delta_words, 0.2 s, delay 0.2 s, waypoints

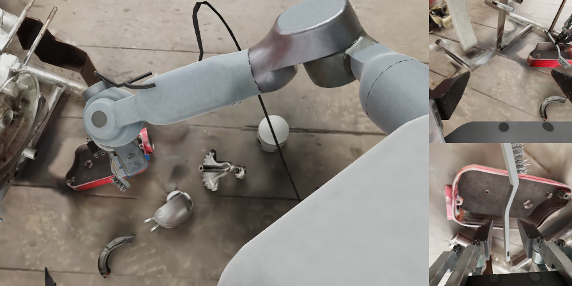R -227 1117 262, -23 97 7, -85 -16 -51, 35. L -343 959 -12, -30 57 76, 93 1 36, 101. Camera 1194, 0 97 23, 100 0 0

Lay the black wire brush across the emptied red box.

R right 16 up 91 away 7 tipleft 1 open 1
